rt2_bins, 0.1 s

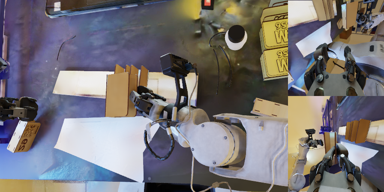R 334 0 196, 47 79 -39, -1 -43 -90, 3. L 302 242 236, -7 -84 -55, -20 -53 83, 50. Camera 235 -201 859, 14 25 -96, -1 -97 -26

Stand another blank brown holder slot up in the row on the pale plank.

0 131 121 124 105 132 126 255 123 145 124 147 123 125 146
